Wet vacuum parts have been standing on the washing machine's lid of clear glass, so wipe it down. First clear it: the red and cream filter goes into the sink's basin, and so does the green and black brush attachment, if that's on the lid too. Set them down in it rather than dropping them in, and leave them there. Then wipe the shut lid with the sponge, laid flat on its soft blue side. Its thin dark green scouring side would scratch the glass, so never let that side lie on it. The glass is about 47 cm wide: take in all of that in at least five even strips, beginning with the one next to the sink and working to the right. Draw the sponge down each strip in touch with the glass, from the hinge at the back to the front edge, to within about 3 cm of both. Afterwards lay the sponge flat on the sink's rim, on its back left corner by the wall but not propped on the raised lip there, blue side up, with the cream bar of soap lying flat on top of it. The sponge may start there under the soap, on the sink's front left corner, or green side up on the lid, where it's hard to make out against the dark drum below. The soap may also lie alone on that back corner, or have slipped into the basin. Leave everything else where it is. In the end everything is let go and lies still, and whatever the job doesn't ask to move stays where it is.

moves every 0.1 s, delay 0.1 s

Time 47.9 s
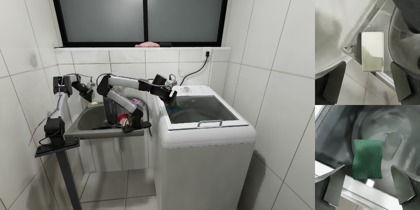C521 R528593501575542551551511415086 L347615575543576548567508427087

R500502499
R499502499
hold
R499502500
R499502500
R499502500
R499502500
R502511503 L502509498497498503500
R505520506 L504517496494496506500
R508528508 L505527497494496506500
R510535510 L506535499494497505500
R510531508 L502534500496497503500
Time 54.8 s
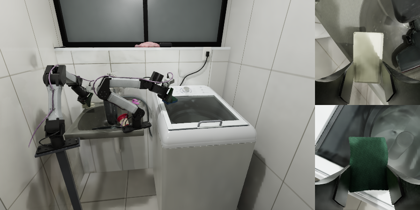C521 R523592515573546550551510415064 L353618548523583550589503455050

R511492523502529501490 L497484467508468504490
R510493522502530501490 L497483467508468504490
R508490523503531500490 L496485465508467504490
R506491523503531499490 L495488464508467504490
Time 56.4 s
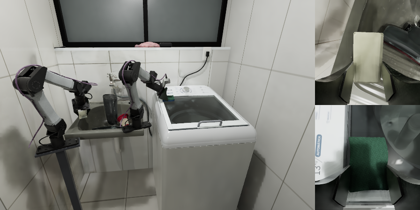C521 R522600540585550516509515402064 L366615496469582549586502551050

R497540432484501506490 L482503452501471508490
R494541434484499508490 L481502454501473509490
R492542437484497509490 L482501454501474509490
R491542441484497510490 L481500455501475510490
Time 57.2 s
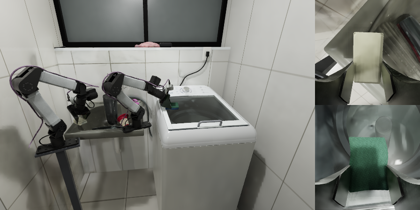C521 R527604508587549506499515401064 L370617476455584532559501581050

R484545448488501515490 L474517474501487512490
R483545452490501516490 L474520481500491512490
R483545453491500516490 L477513486500495512490
R483544456494499517490 L480506492502497511490
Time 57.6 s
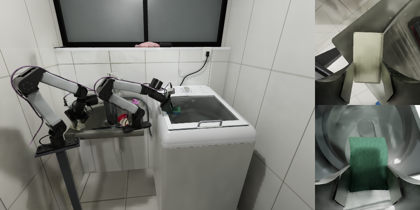C521 R528606493587550497489514402064 L369622469450583525548503588050

R483542462495499516490 L482501495503499510490
R484541466497498515490 L481500494502499510490
R485540468499497514490 L480500493501500511490
R486539470500498513490 L479500493500500511490
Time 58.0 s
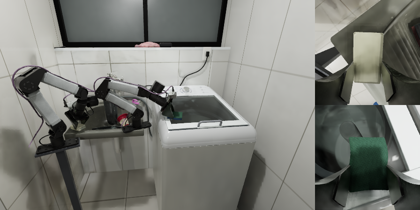C521 R529608478585552489480513403064 L369623469450583525546502589050

R487538474501497513490 L481499495501501510490
R490537480502495512490 L485497497501501509490
R497522489502493506490 L488499498501501507490
R501511498501492502490 L492501499500500504490
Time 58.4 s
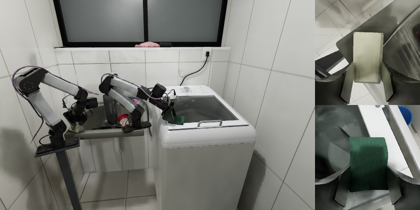C521 R530610466584553485475512404064 L366624468445579525546504589050

R504501507501491499490 L495504498
R504500507501493498490 L497504499
R503494509501494499490 L499504500
R502489509500495499490 L499505501
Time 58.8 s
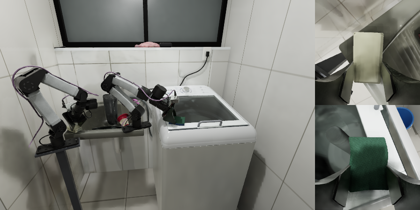C521 R531610465585552488479513403064 L364625467443578525546506588050

R501486509500495500490 L500505502
R498490509501496502490 L501505503
R496496510501496504490 L501504504
R494499510501497504490 L501504504
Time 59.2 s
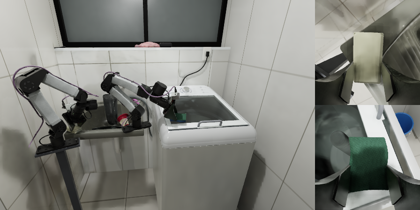C521 R532604465586549489481513403064 L364625467442578524546507588050

R494500509501497504490 L501504504
R494499507501498504490 L502504504
R495498506501499504490 L502505503
R495501505501499504490 L502505503
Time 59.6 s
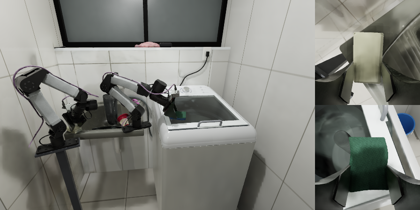C521 R532601467587549491483513402064 L364626467442578525546507588050

R495504504501499504490 L502505503
R495507503501500504490 L502505503
R495507503501500504490 L502505503501500499531
R496506502501500503490 L502505503501500499531
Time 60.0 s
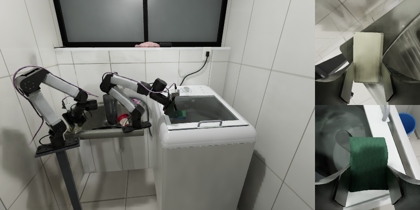C521 R532601468586550492484513402064 L364626467442578525546507588051

R496506502 L502504503501500499528
R497505502 L502502503
R498504501 L502501502
R499502501
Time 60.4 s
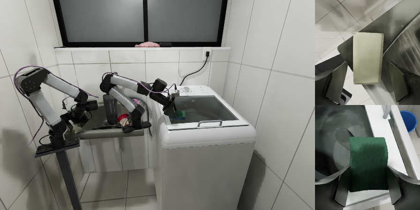C521 R531601468585552493484513402064 L364627468442578525547506588080

hold
hold
hold
hold
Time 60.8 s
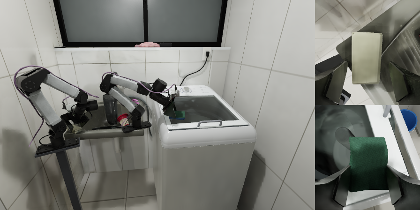C521 R531602469585552493483514402064 L364627468443578526547505588080

hold
R503498514500498500490 L500490499
R506496529500497500490 L500479499
R507495534500497499490 L500473499
R509493532500500499490 L502460504501502501500
R510493528500503499490 L502453505502504503500
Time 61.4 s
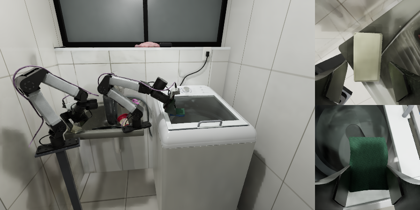C521 R532601480585552500492513401064 L364624468442578526547505588080

R512491526500503498490 L500454505501505505500
R513491527500504498490 L499460507502509509500
R516489528500504496490 L499466509503512512500
R517486528501503495490 L500471511504513512500
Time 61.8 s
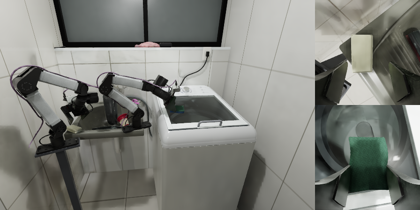C521 R533601491584554503496512401064 L366613471441575531551504586080

R518485529501503494490 L500472515505513513507
R519484531502503494490 L501472517505514515507
R518483531502502493490 L502474517505514514505
R519483533502502493490 L503473518505514514500
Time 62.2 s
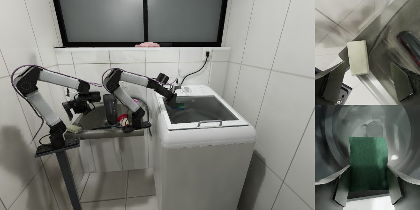C521 R536600503583555506499511401064 L367608475438567542561506579086

R519485535502502494490 L503472519506515515500
R518486534502502494490 L504473519506514514500
R518486535503501494490 L505473519507515514500
R518486536503501495490 L506472521508515513500
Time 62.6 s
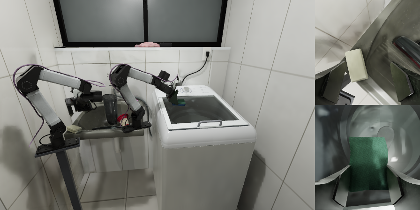C521 R539597515584554508503511401064 L368603479437557553570512570086

R517487535503501495490 L508473521508514512500
R517488538502500495490 L510472522509515511500
R516490538502500496490 L511471522510516511500
R515491536502500496490 L511472521510515510500
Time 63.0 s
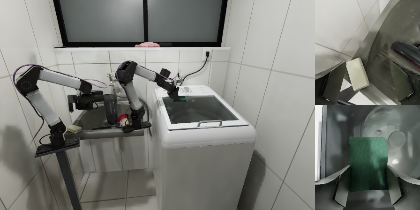C521 R542595527584553511506511401064 L369599483439546564577519560086

R511495537502501496490 L510471519511515510500
R507500539502502496490 L509473518510515512500
R506502534501503497490 L507476515509514511500
R507511522502503497490 L509474516510515512500
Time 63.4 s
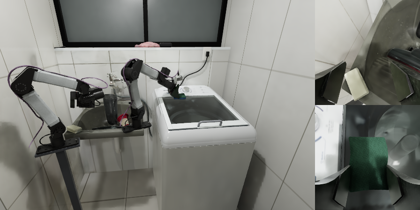C521 R543594540584552514510511401064 L372594488445536575584524549086

R508518509502504497490 L511472517511516513500
R503530499498503501490 L513471516511516513500
R495544492492501505490 L514469517511515511500
R492543490491500507490 L513471515510511508500
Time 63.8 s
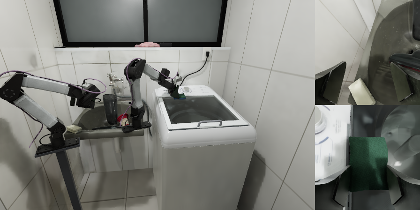C521 R544598544585551514509512401064 L373591490455525585587534536086

R494537478490502506490 L514469514511512508500
R494540464488503507490 L515468513511515509500
R495541450488503508490 L514467512512516508500
R495542437488502509490 L516465512512517506500
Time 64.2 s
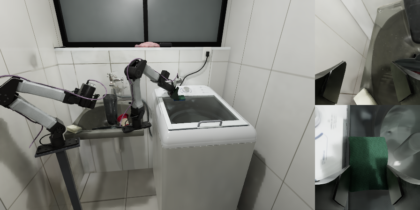C521 R544600543585550514508513401064 L374588493462515591585546528086

R495544431487501510490 L518465512512518505500
R492547434487499512490 L519467511512519505500
R489546441488496512490 L518468510512520505500
R487546444489495513490 L518469509512520505500
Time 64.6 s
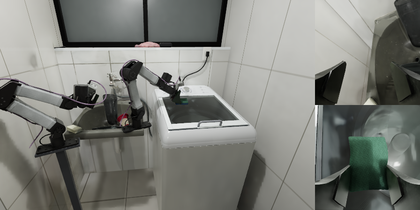C521 R547602528586550508502513401064 L376584495471508595582553521086

R486547444489495514490 L517469508512520505500
R486547445490495514490 L517470507512520506500
R484547448491495514490 L517471506512520506500
R483547449493495515490 L517471504513521506500
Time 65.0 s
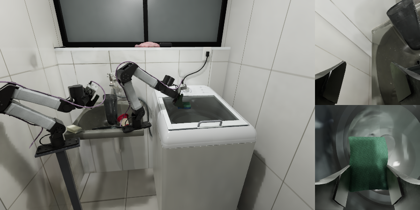C521 R549604511586550507500513401064 L378581496486501599578562510086

R483547450494494515490 L518471503513522507500
R482547454494494515490 L518471503513521506500
R481546455495494515490 L519471502513522507500
R481545457497494514490 L519473501513522508500
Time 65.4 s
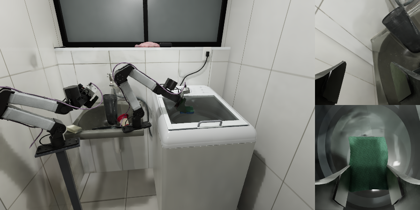C521 R551606496586550506499513401064 L380579497500496600573569502086

R481545458497494514490 L518474499512522507500
R482544460498494514490 L519476498512522509500
R483543462499493513490 L520478497511523510500
R484542464500494512490 L521482497511523511500
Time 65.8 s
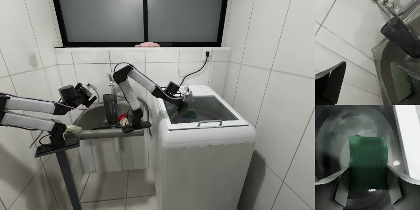C521 R553608481586551505498513401064 L381576498514491599567574497086

R485540466501494512490 L521482496511525513500
R485539470501494512490 L523481494512527514500
R492523481501493507490 L523480492513528515500
R498509490499493502490 L525481490513529515500
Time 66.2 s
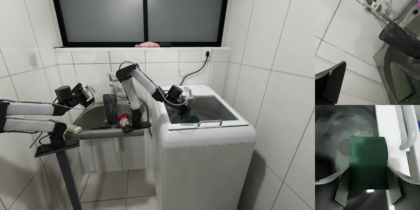C521 R554610469586550508500515401064 L381575499529489595557582492086

R500503499500493499490 L526482489512527513500
R500488507500493499490 L526482488512527512500
R499474511500494500490 L526483487513527513500
R499468512500495500490 L522482487513525512500
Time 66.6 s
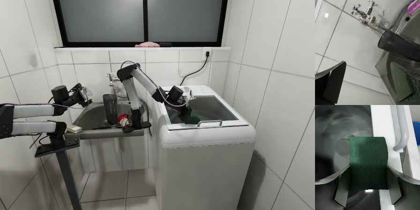C521 R554609467586550509502515401064 L383574499546489588546588487086

R501473524499496499490 L522482487513525512500
R501488536500497501490 L522480486515526513500
R501501539501498504490 L520477486516525512500
R503501535501501503490 L520475485518525513500
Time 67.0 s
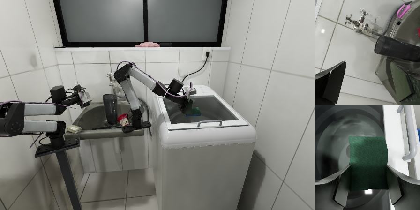C521 R556600477586548514509513401064 L384576498560493580535592482086

R507496531500504501490 L521472483519526514500
R509494529500505500490 L519471483520524513500
R511494531500505500490 L517470484520524514500
R512497530500506501490 L516468484521525515500
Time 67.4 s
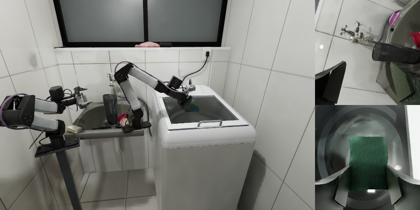C521 R557598490586549517511514402064 L385578497572496569524595480086

R511499528500505502490 L515467485521523515500
R511499529500505501490 L515468485522524515500
R512498530500506501490 L514471485521524516500
R511499530500505501490 L511475486520522515500
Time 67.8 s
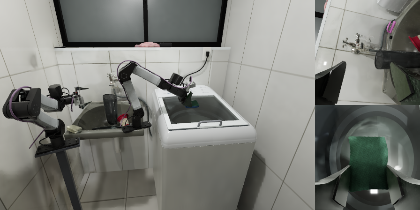C521 R560596503586549516511514402064 L386577496582499557512598484086

R512499531499505501490 L510477487516518511500
R512499531499505501490 L510483487512514507500
R511500529499505501490 L509486489509510505500
R510501530499505502490 L507484492508508504500
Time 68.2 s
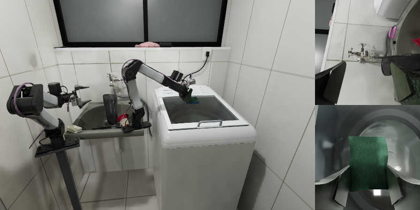C521 R563594516586548516511514402064 L388575495588501547503600492086

R511501531499505502490 L506483493508507503500
R511502530499505502490 L505482493508507502500
R510503531498504502490 L505485494506505502500
R509505532498504502490 L503488495506504502500
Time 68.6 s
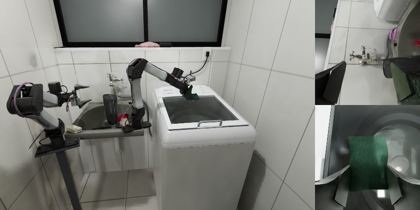C521 R566591528586548516510515402064 L389573494590502544501600495086

R508505530498504502490 L502492497504502501500
R505510532498504502490
R502514532497504502490
R501516528497504502490
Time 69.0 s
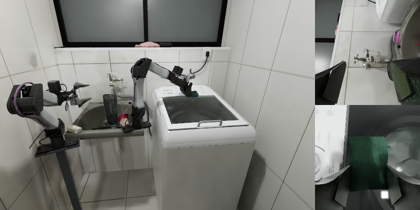C521 R568590541586548516510515402064 L389571493591501541500600499086

R501525516497504502490 L499502501
R502532503497504502490 L499503501
R499542493494504505490 L499503501
R493551490492502508490 L499503500
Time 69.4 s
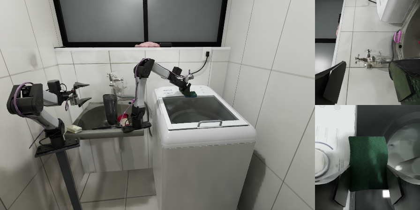C521 R568593548586549515510514401064 L389570493591501541499600500086

R490554489491501510490 L499504500
R492547477490502509490 L500504500
R493546463489503509490 L500504500
R493545464489503510490 L500503500
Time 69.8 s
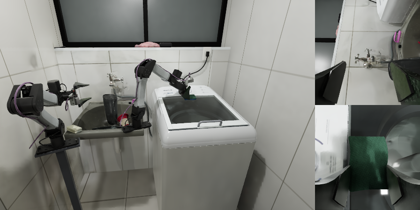C521 R567600547585552513508512401064 L389570493591501541500600499086

R493545452489503511490 L500502501
R493547441488502512490
R490548447488501513490
R489549447488499513490
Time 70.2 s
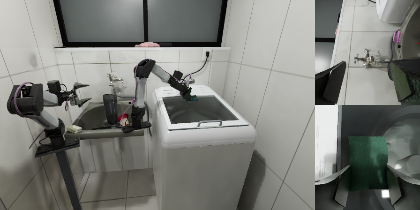C521 R569600539586550511504514401064 L389571493591501541500600499086

R487549449489497513490
R487550441490497513490
R487550437489498514490
R486552439490498515490
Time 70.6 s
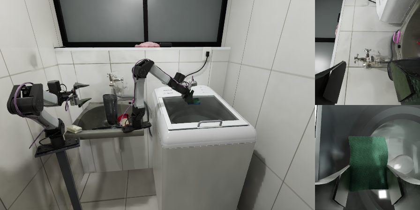C521 R571602527586550509503514401064 L389571493591501541500600499086

R485551442491496515490
R483551444492496515490
R482551444493496515490
R482550446494496515490
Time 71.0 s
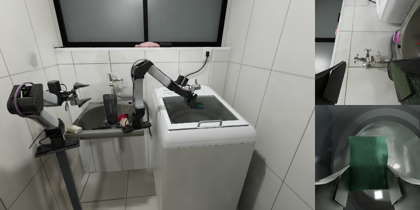C521 R573604511586550508501514401064 L389571493591501541500600499086

R481550449494496516490
R481550449495496515490
R480549449496496515490
R480549452497496515490
